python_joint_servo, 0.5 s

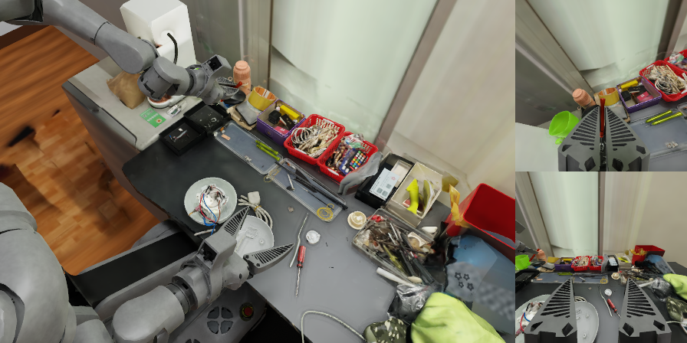R joints -144 3 10 -167 4 -24 8, 351 -259 239, 93 2 -37, 2 -100 2, 119. L joints -23 49 117 -115 -108 16 63, 654 166 173, 75 9 -66, -19 -92 -35, 10. Camera 93 -467 955, 41 38 -83, 69 -72 1
right.servo_j([-2.518, 0.055, 0.167, -2.915, 0.077, -0.425, 0.135])
right.gripper.move(0.119)
left.servo_j([-0.394, 0.850, 2.043, -2.012, -1.892, 0.285, 1.107])
left.gripper.move(0.010)

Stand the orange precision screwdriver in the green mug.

left.servo_j([-0.763, 0.447, 2.757, -1.998, -2.208, -0.665, 1.107])
left.gripper.move(0.000)
